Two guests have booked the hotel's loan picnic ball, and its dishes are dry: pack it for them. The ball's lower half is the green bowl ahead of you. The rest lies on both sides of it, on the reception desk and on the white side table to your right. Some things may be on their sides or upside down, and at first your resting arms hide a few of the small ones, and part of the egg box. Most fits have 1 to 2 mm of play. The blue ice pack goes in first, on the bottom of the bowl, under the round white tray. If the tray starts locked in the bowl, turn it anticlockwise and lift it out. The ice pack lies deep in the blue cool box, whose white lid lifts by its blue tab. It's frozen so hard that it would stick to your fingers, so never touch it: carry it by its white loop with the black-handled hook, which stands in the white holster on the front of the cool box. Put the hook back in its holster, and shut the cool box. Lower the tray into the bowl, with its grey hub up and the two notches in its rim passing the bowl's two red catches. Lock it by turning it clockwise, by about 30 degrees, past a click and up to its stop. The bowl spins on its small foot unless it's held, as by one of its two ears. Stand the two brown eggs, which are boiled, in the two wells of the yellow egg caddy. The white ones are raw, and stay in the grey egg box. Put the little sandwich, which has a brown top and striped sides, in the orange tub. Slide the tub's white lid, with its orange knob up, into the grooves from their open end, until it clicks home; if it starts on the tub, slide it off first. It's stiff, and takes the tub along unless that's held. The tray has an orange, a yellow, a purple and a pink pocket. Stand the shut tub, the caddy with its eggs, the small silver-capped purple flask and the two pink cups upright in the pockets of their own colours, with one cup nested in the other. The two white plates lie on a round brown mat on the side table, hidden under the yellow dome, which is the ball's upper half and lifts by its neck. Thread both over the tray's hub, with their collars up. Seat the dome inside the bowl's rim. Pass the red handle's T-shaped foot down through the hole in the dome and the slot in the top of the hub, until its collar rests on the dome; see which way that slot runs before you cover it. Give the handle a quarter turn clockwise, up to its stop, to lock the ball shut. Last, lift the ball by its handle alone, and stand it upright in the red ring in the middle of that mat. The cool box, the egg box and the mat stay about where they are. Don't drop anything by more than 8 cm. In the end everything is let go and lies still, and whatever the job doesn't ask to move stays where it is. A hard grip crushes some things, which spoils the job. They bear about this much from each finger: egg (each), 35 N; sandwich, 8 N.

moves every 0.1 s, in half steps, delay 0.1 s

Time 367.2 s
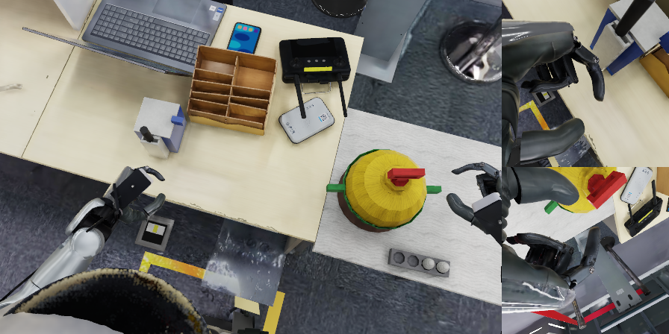C574 R591677293434567534516468593034e591672195 L447725305586550506507500400030e384697225

hold
hold
hold
hold
hold
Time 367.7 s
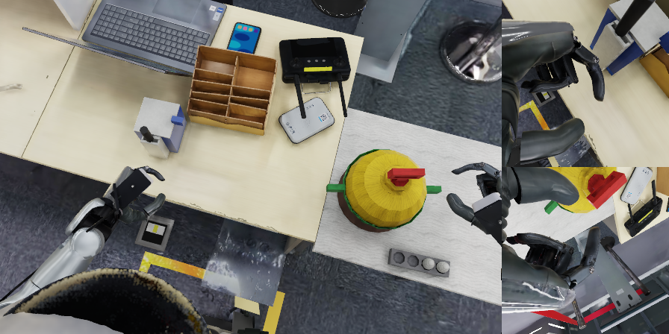C574 R591677293434567534516468593034e591672195 L447725305586550506507500400030e384697225

hold
hold
hold
hold
hold
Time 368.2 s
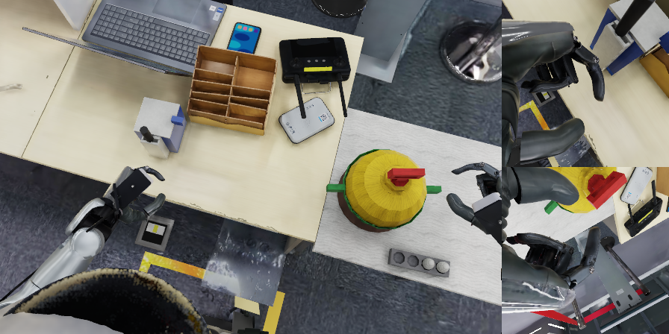C574 R591677293434567534516468593034e591672195 L447725305586550506507500400030e384697225

done
